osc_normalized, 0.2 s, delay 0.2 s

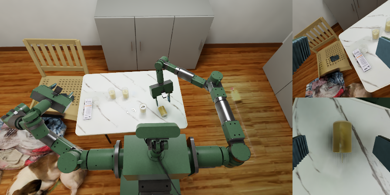R 432 -95 122, -40 -14 -90, -34 94 0, 85. L 337 464 440, 81 -2 -59, -33 -84 -43, 86. Camera -178 49 1212, 51 -2 -86, -3 -100 1

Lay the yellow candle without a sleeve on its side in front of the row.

done
